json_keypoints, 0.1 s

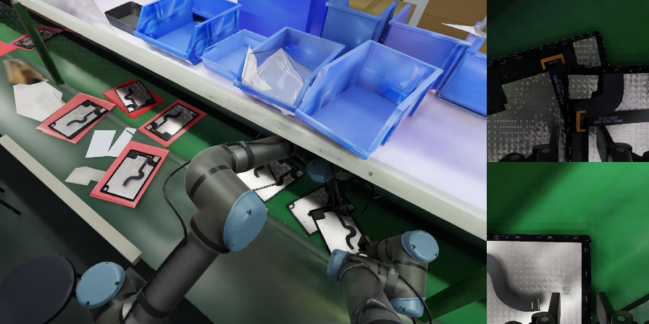R 561 -238 20, 15 18 -97, -61 -76 -24, 36. L 696 -66 14, -11 -14 -98, -61 -77 18, 36. Camera 51 -115 975, 50 37 -78, 59 -80 0
{"right": {"points": [543.2, -259.8, 136.7, 577.9, -216.4, 26.7, 543.7, -258.9, 13.5]}, "left": {"points": [709.7, -48.8, 132.2, 679.2, -87.4, 19.3, 713.1, -44.3, 9.2]}}

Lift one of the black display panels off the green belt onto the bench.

{"right": {"points": [543.1, -259.8, 134.5, 577.7, -216.5, 24.4, 543.7, -258.8, 11.3]}, "left": {"points": [709.8, -48.8, 129.1, 679.0, -87.7, 16.3, 713.3, -44.1, 6.0]}}
